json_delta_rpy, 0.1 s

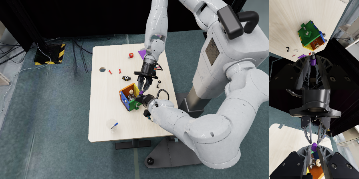R 347 -18 221, 32 69 -65, 90 -1 44, 18. L 354 11 209, 30 -71 -64, 91 0 42, 19. Camera 428 470 1071, -4 -50 -86, -100 9 0

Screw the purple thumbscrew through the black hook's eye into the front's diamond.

{"right": {"position": {"x": -1.7, "y": -10.2, "z": -5.5}, "rotation": {"roll": 1.3, "pitch": -2.5, "yaw": 0.0}, "grip": 0.00}, "left": {"position": {"x": -2.3, "y": 5.6, "z": 5.1}}}
